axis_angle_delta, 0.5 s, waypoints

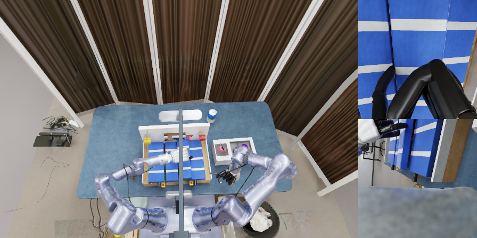R 223 -232 169, 8 81 -57, 19 -58 -79, 29, tips -18 94 122, -33 118 145, -31 77 88, -46 80 76, -61 81 63. L 364 -36 130, 2 -22 -97, 4 -97 22, 76, tips 25 79 130, 42 143 141, 32 81 73, 48 82 65, 64 82 55. Camera -92 9 1389, 51 -2 -86, -3 -100 0

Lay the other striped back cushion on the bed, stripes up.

right position: 0.0 0.0 0.0; gripper: 3.5; thumb: 0.0 0.0 0.0; index: 0.0 0.0 0.0; middle: 0.0 0.0 0.0; little: 0.0 0.0 0.0
left position: -0.2 1.1 -0.6; rotation: 0.84 0.55 -0.02 0.6; gripper: 2.9; thumb: 0.0 0.0 0.0; index: 0.0 -0.1 0.0; middle: 0.0 0.0 0.0
